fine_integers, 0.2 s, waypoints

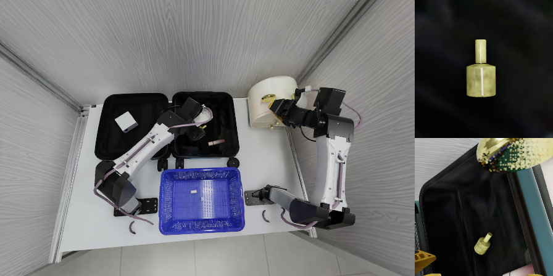R 334 -299 290, 59 47 -66, -25 -67 -70, 39. L 334 5 142, 26 -32 -91, -85 -52 -6, 58. Camera 58 1 881, 29 -5 -96, -7 -100 4
33351,-29852,29000,-22992,6100,-6434,3858,33430,543,14214,25442,-14523,5825,5784

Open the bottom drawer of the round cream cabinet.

29371,-34026,28993,-23971,2611,-11124,3844,34800,1403,8028,25345,-14442,5642,5779
